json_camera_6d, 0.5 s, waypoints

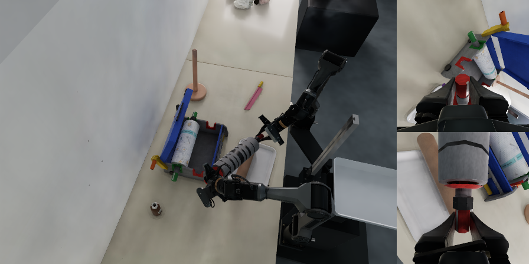R 296 25 1303, -58 49 65, -59 -80 7, 23. L 41 195 1098, -31 3 95, -48 -87 -13, 23. Camera 1234, 0 -54 -84
{"right": {"position": [0.296, 0.025, 1.303], "rotation": [-0.554, 0.341, -0.759, -0.594, -0.801, 0.073], "gripper": 0.023}, "left": {"position": [0.041, 0.195, 1.098], "rotation": [-0.821, 0.495, -0.284, -0.478, -0.868, -0.132], "gripper": 0.023}}

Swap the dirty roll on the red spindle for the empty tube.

{"right": {"position": [0.299, 0.019, 1.308], "rotation": [-0.527, 0.379, -0.761, -0.519, -0.853, -0.065], "gripper": 0.000}, "left": {"position": [0.038, 0.192, 1.098], "rotation": [-0.806, 0.515, -0.291, -0.521, -0.851, -0.063], "gripper": 0.000}}
